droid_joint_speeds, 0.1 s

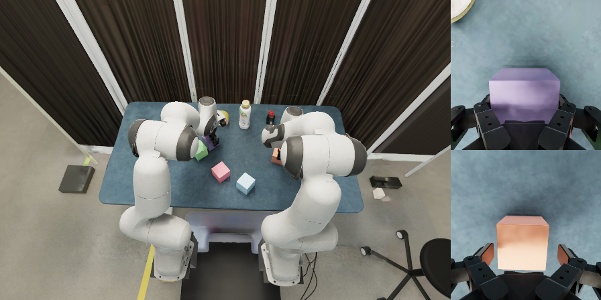R joints -3 10 1 -141 0 150 60, 475 -271 82, -3 0 -100, -95 30 3, 85. L joints -13 27 -1 -121 2 148 -9, 561 112 50, 0 1 -100, -78 -62 -1, 67. Camera -195 -17 1216, 51 3 -86, 4 -100 -2

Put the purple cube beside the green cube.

[0.00, 0.01, 0.00, 0.00, 0.00, 0.01, 0.00, 0.00, 0.00, 0.00, 0.00, 0.00, 0.00, 0.00, 0.00, 0.68]
